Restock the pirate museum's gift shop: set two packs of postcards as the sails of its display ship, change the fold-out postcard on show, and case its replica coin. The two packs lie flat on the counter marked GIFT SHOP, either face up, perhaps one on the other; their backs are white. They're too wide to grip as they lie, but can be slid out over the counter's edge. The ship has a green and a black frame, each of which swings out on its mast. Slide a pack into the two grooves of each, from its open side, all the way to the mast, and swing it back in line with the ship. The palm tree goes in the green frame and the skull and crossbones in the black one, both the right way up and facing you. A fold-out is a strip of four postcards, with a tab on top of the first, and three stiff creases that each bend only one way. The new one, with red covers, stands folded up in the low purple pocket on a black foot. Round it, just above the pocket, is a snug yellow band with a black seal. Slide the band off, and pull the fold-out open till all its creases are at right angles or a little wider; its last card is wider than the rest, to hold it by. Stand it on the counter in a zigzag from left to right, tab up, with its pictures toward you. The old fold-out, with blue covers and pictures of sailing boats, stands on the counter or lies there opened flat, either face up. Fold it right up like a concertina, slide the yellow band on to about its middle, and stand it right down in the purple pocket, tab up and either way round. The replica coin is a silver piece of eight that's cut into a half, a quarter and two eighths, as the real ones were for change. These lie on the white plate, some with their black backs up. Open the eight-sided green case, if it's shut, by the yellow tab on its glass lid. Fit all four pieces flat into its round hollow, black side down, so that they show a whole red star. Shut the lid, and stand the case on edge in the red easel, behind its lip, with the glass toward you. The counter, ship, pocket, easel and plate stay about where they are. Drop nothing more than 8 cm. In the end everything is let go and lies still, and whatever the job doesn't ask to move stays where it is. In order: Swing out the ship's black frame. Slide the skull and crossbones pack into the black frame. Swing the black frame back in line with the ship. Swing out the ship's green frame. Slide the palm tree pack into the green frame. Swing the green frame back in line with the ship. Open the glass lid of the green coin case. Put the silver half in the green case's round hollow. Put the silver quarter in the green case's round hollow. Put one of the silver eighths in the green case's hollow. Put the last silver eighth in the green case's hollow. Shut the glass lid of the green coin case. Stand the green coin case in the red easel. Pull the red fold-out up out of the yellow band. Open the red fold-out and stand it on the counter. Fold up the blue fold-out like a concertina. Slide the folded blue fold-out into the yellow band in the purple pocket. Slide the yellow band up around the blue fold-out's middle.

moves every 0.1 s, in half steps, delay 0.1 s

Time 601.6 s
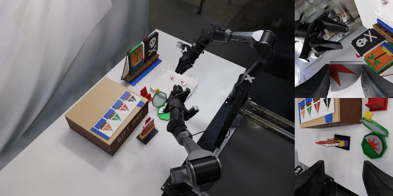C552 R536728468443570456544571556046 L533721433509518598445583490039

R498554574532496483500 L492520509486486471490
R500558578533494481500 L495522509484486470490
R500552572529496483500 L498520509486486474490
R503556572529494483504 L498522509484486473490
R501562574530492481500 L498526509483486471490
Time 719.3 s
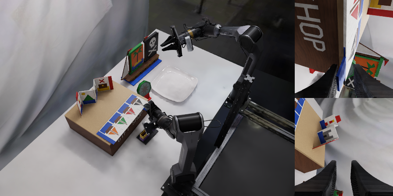C552 R518707487410514458470411534017 L495757432446532578471406519019

L493462502500500500492
L492462500500500497494
L492474500500500497494
L496484499
L497492497500498497494
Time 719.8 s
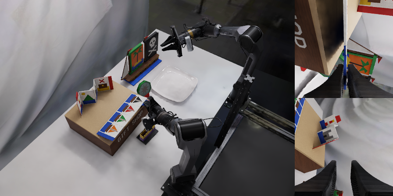C552 R518707487410514458470411534017 L495751433447532578472406519005

L499494499
L499496499
L499496499
hold
L500494500
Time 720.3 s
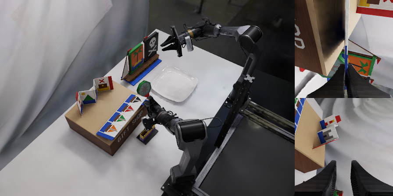C552 R518707487410514458470411534017 L494750433446532578471406519002

L500492500
L500464500
L497434500
L492416506498508511498
L488412511495514520498
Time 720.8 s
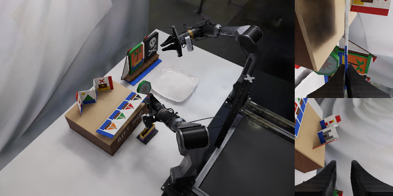C552 R518707487410514458470411534017 L494743433447533578471406519003

L492438509494514519498
L491448510490518526498
L488450511488522532498
L486448509484524539498
L488448508483524543498
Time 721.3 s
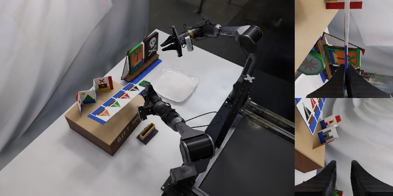C552 R518707487410514458470411534017 L491730435451529582487404526003

L486456501478522545498
L483462498477518544498
L480468493473514543498
L477470490473512543498
L477474487471512541498
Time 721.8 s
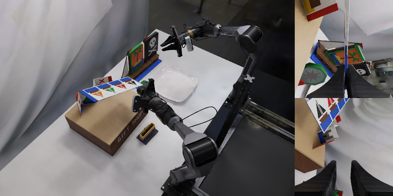C552 R518707487410514458470411534017 L487722435454530584518411541003

L478478486471512541498
L482480487470514540498
L484480488470514540498
L487482491470514540498
L488482492470516540498
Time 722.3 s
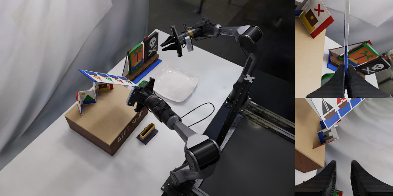C552 R518707487410514458470411534017 L483718432454535582544429555003

L493484493471518538498
L494486492471518538498
L495488493471520536498
L497488495471522536498
L498490496471522533498
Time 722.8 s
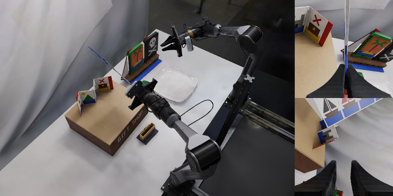C552 R518707487410514458470411534017 L482716431455542579567457560003

L500492494472520531498
L497494492471518533498
L492496491468516533498
L488498489467516534498
L487500488467514534498
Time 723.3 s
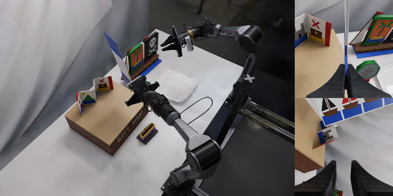C552 R518707487410514458470411534017 L482715430457549576582485556003

L485502487465514533498
L484504488464514532498
L485506489464514532498
L484508491464514532498
L482506490464512532498
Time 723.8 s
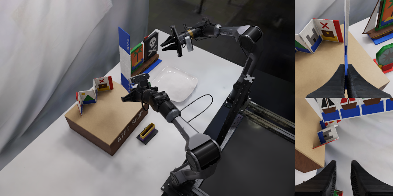C552 R518707487410514458470411534017 L479715427453556568587517547003

L481504491464512532498
L480502490462510530498
L478500491462510530498
L478498491462510533498
L480494493462510533498
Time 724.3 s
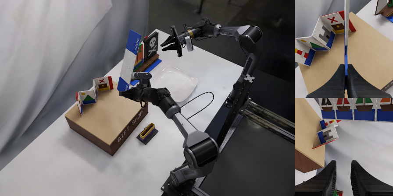C552 R518707487410514458470411534017 L476714424445562556583545532003

L478492494462510533498
L477488496464508532498
L479486497465508533498
L482484500464506535498
L482480502464506535498
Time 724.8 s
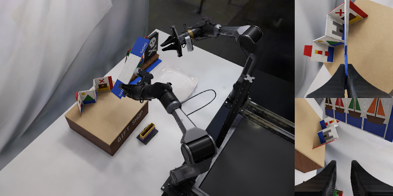C552 R518707487410514458470411534017 L472712423435561545572569511003

L482476505464506535498
L485472508465506536498
L486468509467506537498
R482504490 L489470512472504534498
R469504483 L494474513478502528498
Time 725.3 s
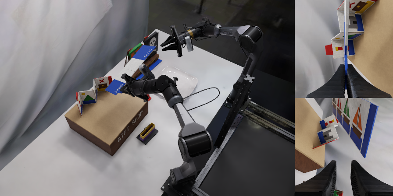C552 R518707487410514458470411534017 L470707424423554534553584488003

R462506479499502501500 L496478513483502522498
R462506482 L496482510487502518498
R468508490 L498486509491502513498
R479506497 L499486510489500515498
R487506499 L499486513489500515498
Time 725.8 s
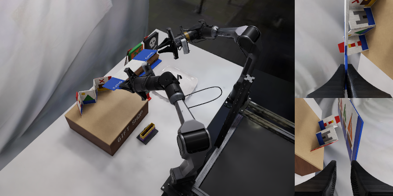C552 R513707484410514459471410534017 L470703425417547531542588478003

R492504500 L501484514488502516498
R492504500 L502482513488502516498
R492504500 L502482513488502516498
R492504500 L501484511491500513498
R494504500 L499490510495500509498
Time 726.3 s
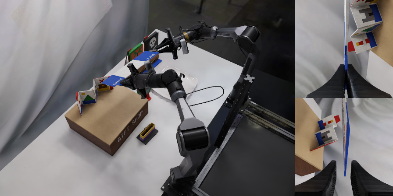C552 R512708484410514459471411534017 L471700427414542529533589470003

L499496507497500506498
L500498506
L500498506
L500500506
L499500504
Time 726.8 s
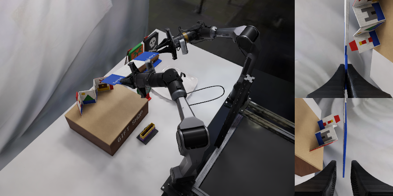C552 R511708484410513459471411534017 L471699428413540529531590468003

hold
hold
hold
hold
hold
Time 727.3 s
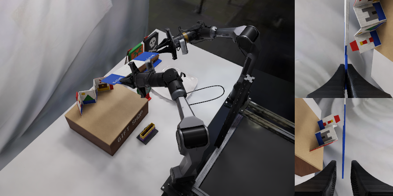C552 R511708484410513459471411534017 L470699428413539529530590468003

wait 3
R491498495
R484496488501504499500
R478498488
R477500490
R486498495
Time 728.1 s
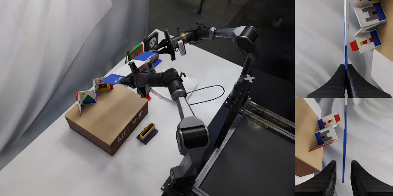C552 R509708482410514460471410533017 L470699428413539529530590468003

R487500494
R487502494
R484502494
R484502494
R486502495
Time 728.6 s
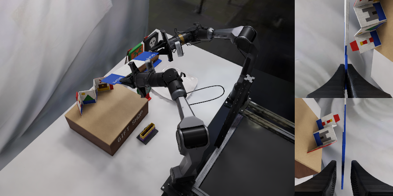C552 R505708481409514460471410533017 L470699428413539529530590468003

R487500494
R493500496
R496500499
hold
hold
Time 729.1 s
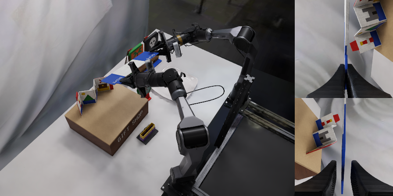C552 R503709480409514460471410534017 L470699428413539529530590468003

hold
hold
hold
R500498500497500500483
R500498500497500500483
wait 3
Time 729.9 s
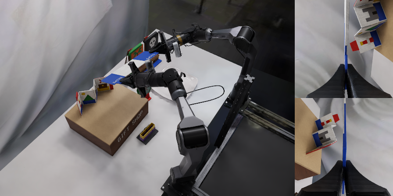C552 R503709480409514460471411534002 L470699428413539529530590468003

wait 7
R500504494503498497498 L497498500489506509498
R498506493507496493498 L497496500480512517498
R498510490509494490498 L494496500473518524498
R498512490511494488498 L493496499469520526498
R498510487511494488498 L494494500468520527498
R496510486509496490498 L497494503468522527498
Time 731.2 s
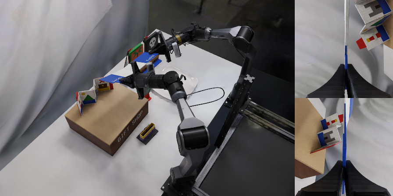C552 R503710479411520458466411530002 L470699428411533531517588455003

R494510486509496490498 L496496504468522527498
R492510485511496488498 L497496506468522527498
R494504489504500493498 L497502503486510509498
R495498493497504500498 L497506497505498491498
R496496496493506505498 L495510493519490479498
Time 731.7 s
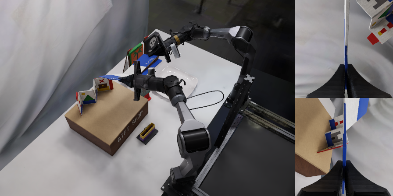C552 R502711477414527457460411524002 L469698429410526536499580440003

R496494496492508506498 L497512492527484473498
R497494497492508506498 L500514494532482470498
R497494497493508507498 L500514497534482468498
R497492497493508507498 L500514497534482468498
R496492496493508507498 L501512499534482468499
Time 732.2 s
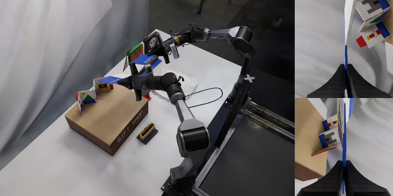C552 R500710477411520459466412532002 L468700427412535530519587454002

R496492496493508507498 L503512500534482471498
R497494495493508507498 L503512500535482470499
R497494495495508506498 L503512503535482470499
R497494492495508506498 L504512504535482470499
R497494492495508506498 L504510504535482470499
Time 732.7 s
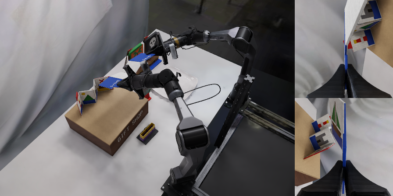C552 R499708477408512463473413540002 L467702425415546526540588475002

R497496489495508506498 L506510505535482470499
R497498489495508506498 L506510505535482470499
R495498488495508506498 L507508507535482470499
R495500488495508506498 L507508507535482470499
R494500486496506507498 L509506508535480470499
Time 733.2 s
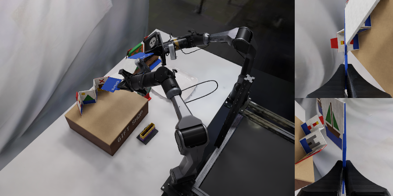C552 R497706476405504468480415549002 L467704425421556525558581499002

R494502486497506506498 L508506509535480470499
R495502485497506506498 L508506509535480470499
R492506482496506504498 L508508509535482470499
R490510478496506504498 L509508511535480470499
R487510475496506504498 L509506514535480470499
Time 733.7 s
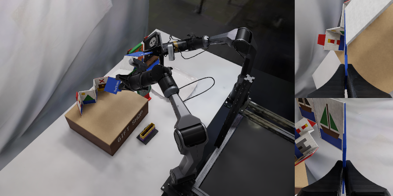C552 R495704476404495474489418556002 L468705424429566527571567523002

R484512473497504503498 L508504515535480470499
R483516468499504501498 L508504515535480470499
R482520466499504501498 L508502518535480470499
R482522463500504503498 L510498522536480468499
R484524458500504503498 L510496525538480470499
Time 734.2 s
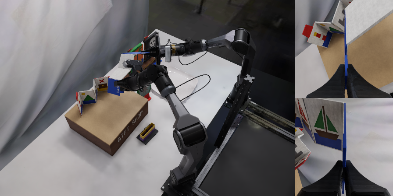C552 R492702474403488481498423563002 L469707424439574529577546544002

R483528456503504503498 L510494525538480470499
R483530453504502501498 L510490528537480471499
R483532450506502500498 L510488531538480472499
R481534446507502501498 L512484532539480471499
R480536442508502500498 L510482533541480472499
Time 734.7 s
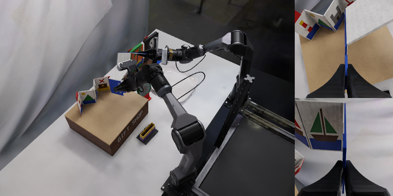C552 R488702472402481491507430571002 L470709425450580534576522561002

R480538439511500499498 L508478536541480472499
R479538433513500498498 L508474539542480474499
R479540430514500499498 L509470541542480474499
R477542426515500498498 L511468542542480474499
R479544425515500498498 L510466543544480475499
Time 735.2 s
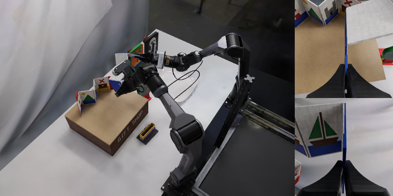C552 R484704468403475499516437576002 L472710427460582540566496575002

R481540432514500499498 L508466542542480474499
R483530447509502502498 L505468539540480474499
R484522458503506505498 L503468535538478472499
R484518461502506507498 L503468532537478474498
R485518460503506505498 L503466530538478472498
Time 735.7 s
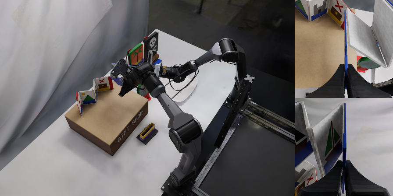C552 R480710458404474502518438576002 L473708432468580551551469580003

R486520461503506505498 L503466530538478472498
R488522460503506505498 L502464531538478472498
R488522460502506507498 L500464530537478474498
R493518469504504504498 L500468524529484480498
R494512473507502501498 L500472518522490487498
